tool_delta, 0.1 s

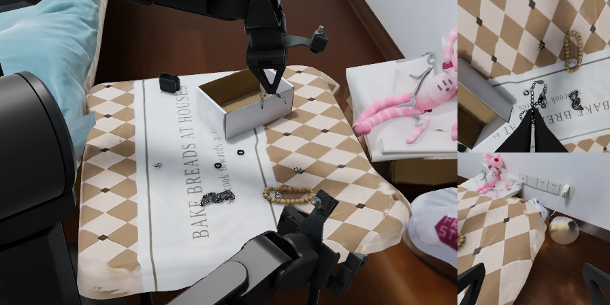R 173 694 598, 71 39 58, 63 -1 -77, 99. L 77 586 875, 13 99 -5, -14 -4 -99, 3. Camera 764, 0 65 76, 100 0 0

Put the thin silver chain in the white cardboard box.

R500500500500500500499 L475429484506497481497
